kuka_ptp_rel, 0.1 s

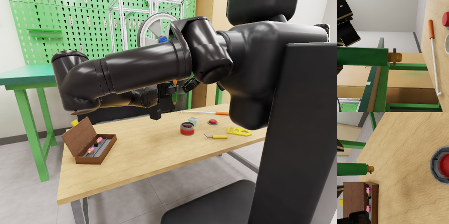R joints -76 -48 69 -123 83 -52 14, 415 18 -63, 33 69 -64, -90 43 0, 43. L joints -45 74 -72 -126 -114 8 7, 433 77 -58, 50 -86 -9, 87 50 0, 23. Camera -348 493 120, 85 -42 -33, -44 -90 0

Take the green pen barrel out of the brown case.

R: PTP_REL {A1 0.10, A2 0.19, A3 0.04, A4 0.05, A5 0.19, A6 -0.06, A7 -0.06}
R: GRIP(41.8)
L: PTP_REL {A1 0.13, A2 0.00, A3 0.17, A4 -0.01, A5 -0.01, A6 -0.06, A7 0.03}
L: GRIP(9.2)
